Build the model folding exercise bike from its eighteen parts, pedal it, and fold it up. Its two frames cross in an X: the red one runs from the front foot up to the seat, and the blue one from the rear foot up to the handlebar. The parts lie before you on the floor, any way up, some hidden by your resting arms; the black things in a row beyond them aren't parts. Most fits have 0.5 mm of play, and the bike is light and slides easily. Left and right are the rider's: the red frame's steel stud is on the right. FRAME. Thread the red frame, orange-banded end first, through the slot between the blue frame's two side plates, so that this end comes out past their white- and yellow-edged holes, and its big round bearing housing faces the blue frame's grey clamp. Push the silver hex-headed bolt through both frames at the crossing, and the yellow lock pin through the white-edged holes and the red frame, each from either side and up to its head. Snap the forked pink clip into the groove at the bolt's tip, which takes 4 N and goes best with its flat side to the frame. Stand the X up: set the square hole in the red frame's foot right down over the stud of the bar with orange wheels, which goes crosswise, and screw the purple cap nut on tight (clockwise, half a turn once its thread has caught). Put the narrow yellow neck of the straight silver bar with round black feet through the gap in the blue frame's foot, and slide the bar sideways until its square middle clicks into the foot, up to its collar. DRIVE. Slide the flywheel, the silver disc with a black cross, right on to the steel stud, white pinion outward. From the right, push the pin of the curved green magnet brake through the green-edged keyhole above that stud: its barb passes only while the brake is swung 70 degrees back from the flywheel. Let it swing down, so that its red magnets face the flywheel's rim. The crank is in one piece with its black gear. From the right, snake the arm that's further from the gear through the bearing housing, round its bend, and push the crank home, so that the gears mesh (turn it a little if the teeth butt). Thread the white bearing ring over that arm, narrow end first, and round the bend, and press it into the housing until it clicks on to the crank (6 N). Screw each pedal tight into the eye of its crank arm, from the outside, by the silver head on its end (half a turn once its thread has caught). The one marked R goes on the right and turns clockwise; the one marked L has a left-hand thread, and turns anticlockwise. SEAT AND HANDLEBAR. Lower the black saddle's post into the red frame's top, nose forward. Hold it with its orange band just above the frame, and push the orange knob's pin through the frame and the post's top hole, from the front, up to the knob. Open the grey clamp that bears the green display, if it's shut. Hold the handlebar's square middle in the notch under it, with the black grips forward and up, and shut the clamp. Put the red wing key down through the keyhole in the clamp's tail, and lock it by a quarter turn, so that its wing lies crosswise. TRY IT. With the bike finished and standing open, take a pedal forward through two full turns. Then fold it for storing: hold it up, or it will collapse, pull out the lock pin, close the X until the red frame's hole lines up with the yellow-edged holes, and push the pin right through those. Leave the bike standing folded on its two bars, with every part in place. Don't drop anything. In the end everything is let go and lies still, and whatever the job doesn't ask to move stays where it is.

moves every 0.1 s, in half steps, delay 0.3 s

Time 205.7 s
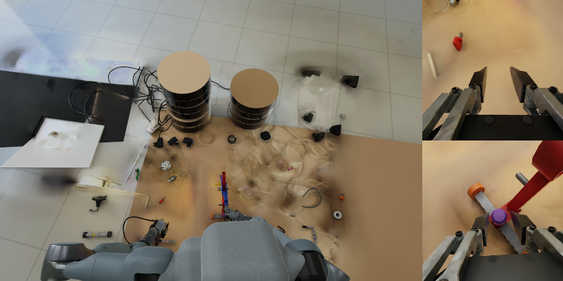C566 R516869294452583528553502585035e615767218 L433860284520582554588510453034e377718237

L434496492504466499500
L448498491502478503500
L450498490502478503500
L435496494506466501500
L426498488506462501500
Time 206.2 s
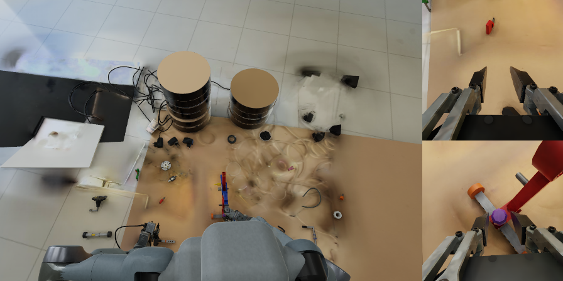C566 R516869294452583528553502585035e615767218 L419860281505580560597511477034e376717236

L429500488503462500500
L433500488503462500500
L437498492506464501500
L438502491506462501500
L438502491506462501500
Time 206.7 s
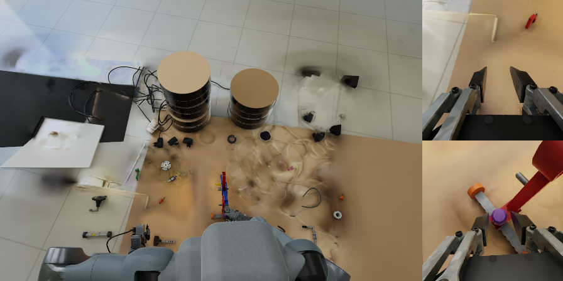C566 R516869294452583528553502585035e615767219 L402859278486578561599511509034e377718234

L441502492506462501500
L441502492506462501500
L445502494506464501500
L448502494506464501500
L448502491506460501500
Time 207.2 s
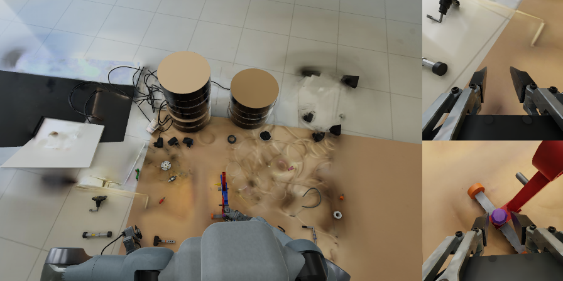C566 R516869294452583528553502585035e615767219 L386860274464575555589511543034e377720233

L448502491507460500500
L450504493507462500500
L448504491506460501500
L451504494506460501500
L454504495506462501500
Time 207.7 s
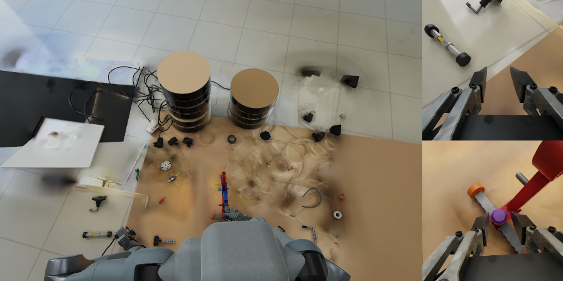C566 R516869294452583528553502585035e615767219 L373861271447573543569508572034e378723227

L454504492506462501500
L457506492506460501500
L458508494507460502500
L462508496507462502500
L466508491506460501500
